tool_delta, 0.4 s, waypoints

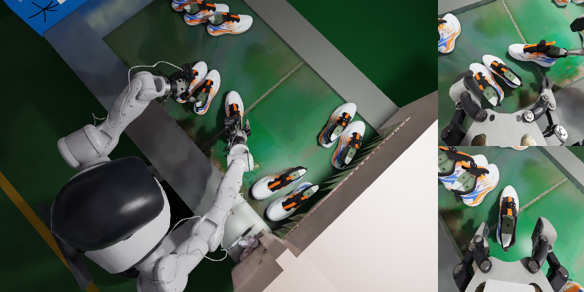R 84 1231 330, -1 54 84, 99 -14 9, 94. L -108 1165 481, 77 59 22, 29 -2 -96, 120. Camera 1382, 0 98 18, 100 0 0

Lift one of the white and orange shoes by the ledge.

R483495554501500499499 L493543497470499527500
